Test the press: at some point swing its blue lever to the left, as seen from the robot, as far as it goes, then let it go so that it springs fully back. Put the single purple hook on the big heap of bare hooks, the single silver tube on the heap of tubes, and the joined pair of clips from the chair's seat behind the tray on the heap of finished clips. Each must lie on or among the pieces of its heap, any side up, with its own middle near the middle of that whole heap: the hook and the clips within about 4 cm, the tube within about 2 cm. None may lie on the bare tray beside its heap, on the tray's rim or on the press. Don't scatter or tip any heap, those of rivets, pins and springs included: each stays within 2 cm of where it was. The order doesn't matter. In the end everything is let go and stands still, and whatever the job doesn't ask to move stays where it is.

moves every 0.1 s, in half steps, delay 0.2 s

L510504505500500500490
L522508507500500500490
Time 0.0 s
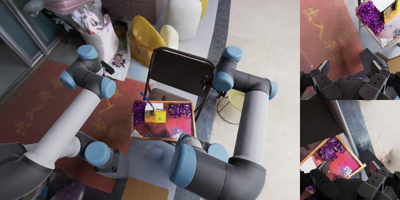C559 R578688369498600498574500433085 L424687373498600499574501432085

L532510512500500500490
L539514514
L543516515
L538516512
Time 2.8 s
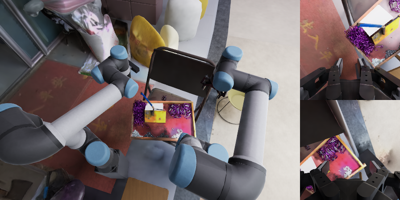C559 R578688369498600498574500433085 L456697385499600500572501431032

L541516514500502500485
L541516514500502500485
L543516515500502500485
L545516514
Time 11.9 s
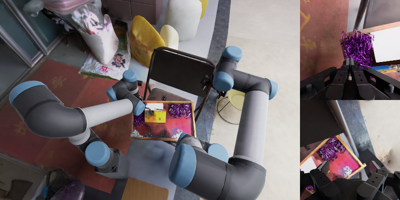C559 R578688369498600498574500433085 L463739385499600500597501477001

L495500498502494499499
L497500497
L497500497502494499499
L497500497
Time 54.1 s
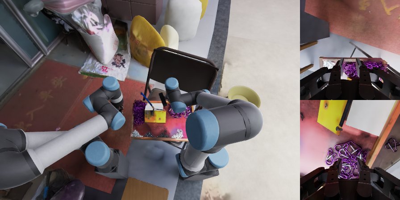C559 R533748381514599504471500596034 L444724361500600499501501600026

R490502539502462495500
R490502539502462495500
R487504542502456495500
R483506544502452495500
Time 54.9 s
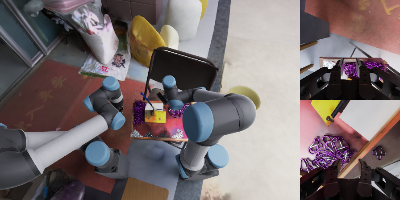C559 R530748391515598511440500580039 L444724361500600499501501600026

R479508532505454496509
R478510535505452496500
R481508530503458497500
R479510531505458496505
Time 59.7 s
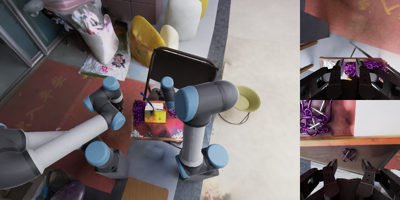C559 R518756410501596529400500506052 L444724361500600499501500600026

R501520504
R499520504
R499518504
R499518504
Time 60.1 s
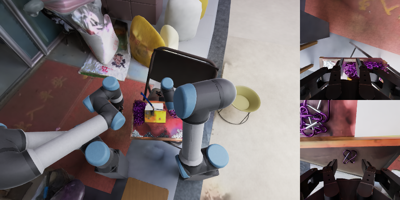C559 R519759411501596529400500506052 L444724361500600499501500600026

R501516504
R501514504
R501512504
R501512504
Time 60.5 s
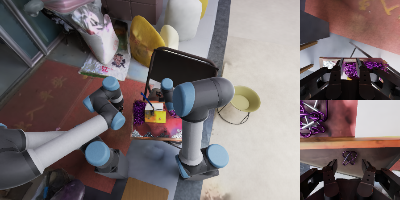C559 R518761411501596529400500506052 L444724361500600499501501600026

R501510504
R501510502
R501510502
R501508502
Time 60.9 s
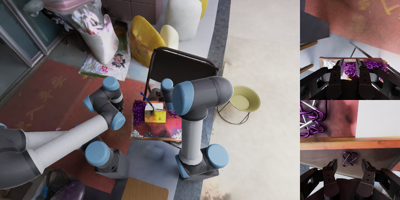C559 R519763412501596529400500506052 L444724361500600499501501600026

R501508502
R501506502
R499506503
R499508503
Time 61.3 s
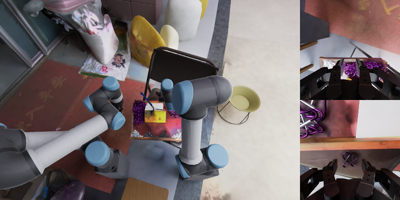C559 R519763412501596529400500506052 L444724361500600499501501600026

R499508503
R501508502
R501508502
R500508500
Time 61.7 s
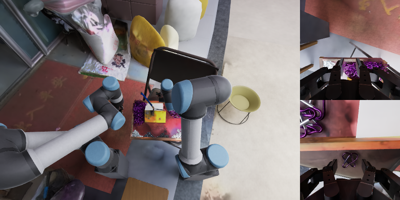C559 R519764412501596529400500506052 L444724361500600499501501600026

R500506500
hold
hold
hold
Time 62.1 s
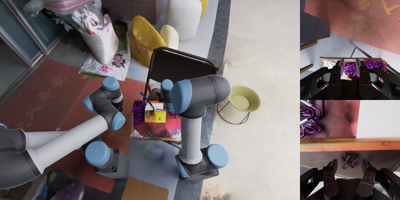C559 R519765412501596529400500506052 L444724361500600499501500600026

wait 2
R500500500500500500460
R500500500500500500460
R500500500500500500460
hold
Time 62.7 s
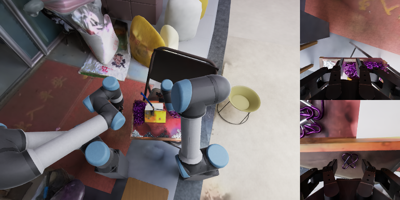C559 R519766412501596529400500506052 L444724361500600499501500600026

R500500500500500500460
R500500500500500500474
R500500500500500500475
R500500500500500500475
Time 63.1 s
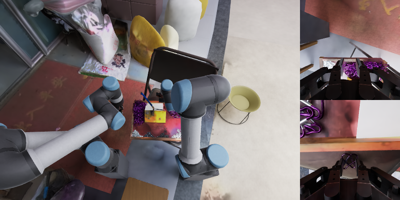C559 R519765412501596529400500506025 L444724361500600499501500600026

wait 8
R499488496
R499476492
R499466490
R499456485
R499458485
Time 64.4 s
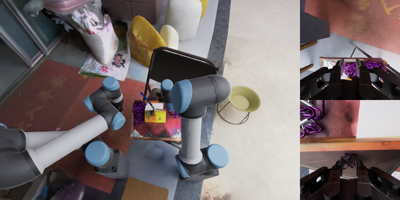C559 R519765412501596529400500506025 L444724361500600499501500600026

R503456484
R506456481
R510456480
R514456478
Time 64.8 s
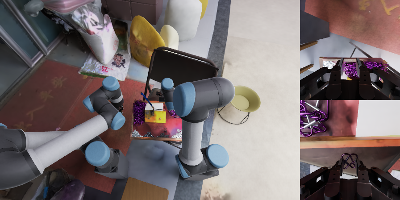C559 R519761411501596529400500506025 L444724361500600499501500600026

R516454478
R518454477
R514460480
R520468478
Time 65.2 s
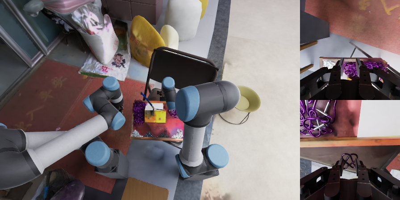C559 R520755409501596529400500506025 L444724361500600499501500600026

R525476475
R531482473
R536484469
R538486468
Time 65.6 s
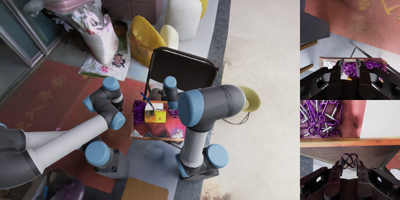C559 R522751407501596529400500506025 L444724361500600499501500600026

R538486468
R535488471
R534490469
R533494466
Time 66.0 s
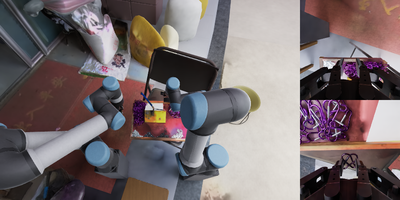C559 R527749403501596529400500506025 L444724361500600499501500600026

R532496464
R533498461
R533500461
R533500461
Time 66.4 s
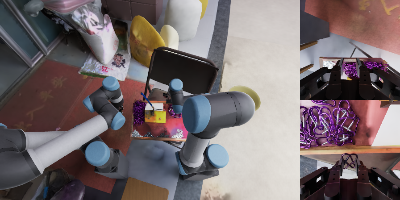C559 R531749399501596529400500506025 L444724361500600499501500600026

R530500464
R530502464
R529502462
R531502462
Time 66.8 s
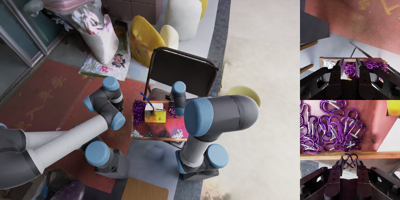C559 R534749395501596529400500506025 L444724361500600499501500600026

R531504460
R531504460
R529504462
R528504465
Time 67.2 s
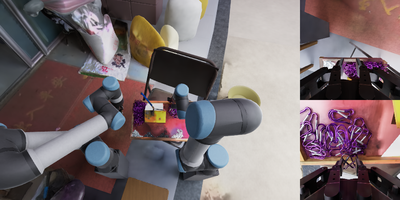C559 R538750391501596529400500506025 L444724361500600499501500600026

R522502471
R519504475
R518506477
R516508478
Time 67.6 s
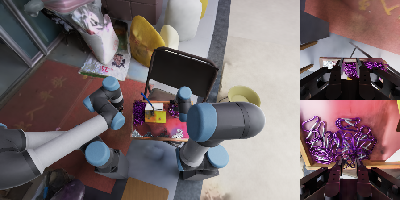C559 R541750387501596529400500506025 L444724361500600499501500600026

R516508478
R514508480
R513508481
R511506483
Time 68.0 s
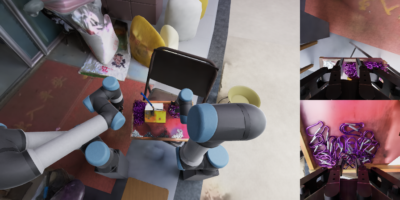C559 R543751384501596529400500506025 L444724361500600500501500600026

R512506485
R510504486
R511504488
R509504489
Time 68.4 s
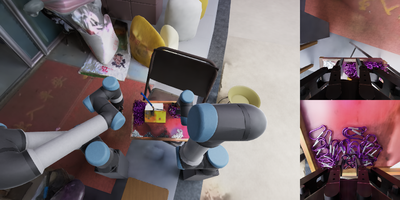C559 R544752382501596529400500506025 L444724361500600500501500600026

R508502491
R504504492
R502504495
R501506496
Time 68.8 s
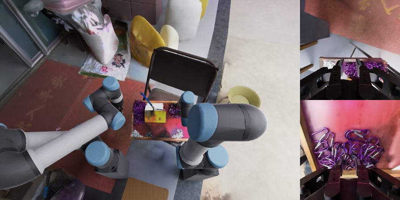C559 R546753381501596529400500506025 L444724361500600500501500600026

R501508497
R501508497
R501510497
R501510496
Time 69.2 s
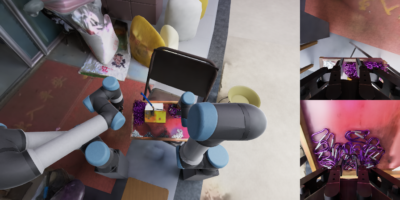C559 R546753381501596529400500506025 L444724361500600500501500600026

R501510496
R501510496
R501508496
R501508496
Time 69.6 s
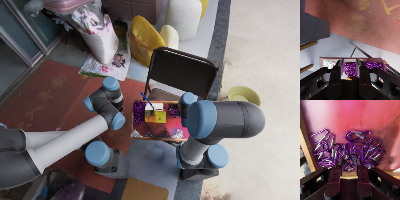C559 R546755381501596529400500506025 L444724361500600500501500600026

R501508497
R501506497500500500529
R501506497500500500529
R501504497500500500529
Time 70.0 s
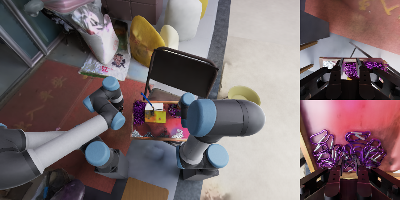C559 R546755381501596529400500506025 L444724361500600500501500600026

R501502496500500500529
R501502496500500500525
R501502496500500500509
hold
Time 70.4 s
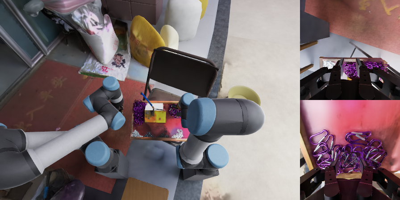C559 R546756381501596529400500506045 L444724361500600500501500600026

hold
hold
hold
hold
